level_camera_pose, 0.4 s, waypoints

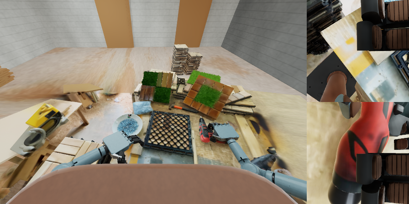R 426 683 378, 2 100 -5, -42 -4 -90, 71, tips -70 -65 113, -92 -147 119, -70 -162 116, -14 -81 60, 5 -92 52. L -128 596 217, -3 96 -26, 41 25 88, 117, tips -78 56 118, -105 187 106, -80 198 102, -12 82 61, 8 92 53. Base. Camera 711, 0 68 73, 100 -1 0
R607671345502600495458496410071t500500500i500500500m500500500r500500500l500500500 L468649304497596474541525588117t500500500i500500500m500500500r500500500l500500500 B500500500

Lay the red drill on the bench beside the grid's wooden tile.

R607671344502600495458496410110t495509506i485473494m486473492l500500501 L468649304497596474541525588120t500501500
